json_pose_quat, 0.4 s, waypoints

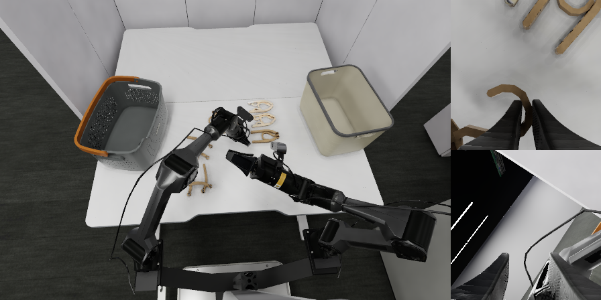R 190 9 397, 40 87 27, 56 0 -83, 34. L 444 -45 78, 24 -24 -94, -77 -64 -3, 10. Camera -117 46 993, 48 -3 -88, -6 -100 0
{"right": {"position": [0.190, 0.009, 0.397], "rotation": [0.706, -0.602, -0.033, -0.371], "gripper": 0.034}, "left": {"position": [0.444, -0.045, 0.078], "rotation": [0.059, 0.891, -0.421, 0.162], "gripper": 0.010}}

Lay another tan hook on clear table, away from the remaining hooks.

{"right": {"gripper": 0.033}, "left": {"position": [0.373, -0.046, 0.091], "rotation": [0.107, 0.764, -0.626, 0.110], "gripper": 0.000}}
